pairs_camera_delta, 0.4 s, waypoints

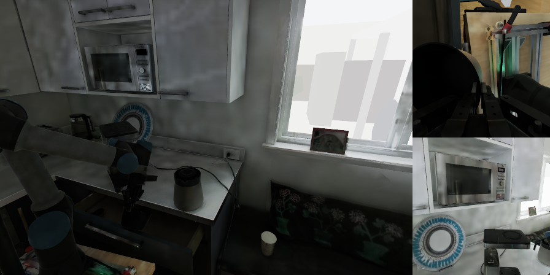R -344 313 906, -19 97 -14, -33 -20 -92, 5. Camera 868, -1 -94 -35

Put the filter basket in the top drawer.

position x=+27 y=+54 z=+87 rotation rx=+4.9 ry=+0.6 rz=-2.1 grip=-5
